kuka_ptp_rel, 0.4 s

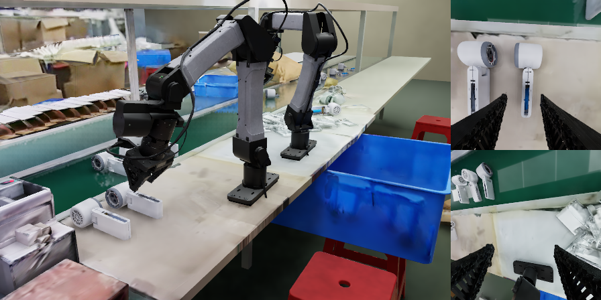R joints -31 72 73 -83 -23 -22, 217 -237 207, 31 28 -91, -10 -94 -32, 93. L joints 68 91 60 -50 23 67, 176 437 85, 42 -1 -91, -3 -100 0, 55. Camera -411 1085 460, 46 -83 -33, -87 -49 0

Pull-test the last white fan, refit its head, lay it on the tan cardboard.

R: GRIP(94.0)
L: PTP_REL {A1 -0.01, A2 -0.57, A3 4.12, A4 -4.95, A5 0.10, A6 -0.01}
L: GRIP(56.2)
